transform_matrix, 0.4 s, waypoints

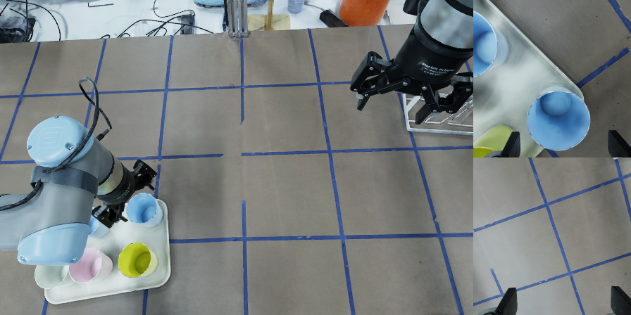R 454 -250 356, -1 3 -100, -31 -95 -2, 85. L 380 239 127, 0 -1 -100, 80 -59 1, 85. Camera 181 -17 792, 42 4 -91, -1 -100 -5
right matrix: 0.950 -0.311 -0.008 0.454 -0.311 -0.950 0.029 -0.250 -0.016 -0.025 -1.000 0.356; gripper: 0.085
left matrix: 0.594 0.804 0.005 0.380 0.804 -0.594 -0.006 0.239 -0.002 0.007 -1.000 0.127; gripper: 0.085

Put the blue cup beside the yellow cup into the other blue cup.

left matrix: 0.594 0.804 0.003 0.377 0.804 -0.594 -0.006 0.243 -0.003 0.006 -1.000 0.071
